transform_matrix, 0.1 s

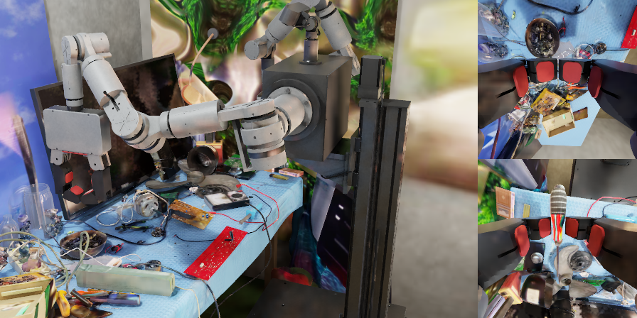R 230 -339 105, -3 0 -100, -9 100 0, 9. L 525 410 191, 0 0 -100, -100 0 0, 0. Camera -420 1593 866, 35 -87 -34, -93 -37 0
right matrix: -0.995 -0.093 -0.034 0.230 -0.093 0.996 -0.001 -0.339 0.034 0.003 -0.999 0.105; gripper: 0.009
left matrix: -0.004 -1.000 0.002 0.525 -1.000 0.004 0.001 0.410 -0.001 -0.002 -1.000 0.191; gripper: 0.000

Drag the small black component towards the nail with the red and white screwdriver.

right matrix: -0.995 -0.093 -0.034 0.231 -0.093 0.996 -0.001 -0.339 0.034 0.002 -0.999 0.105; gripper: 0.000
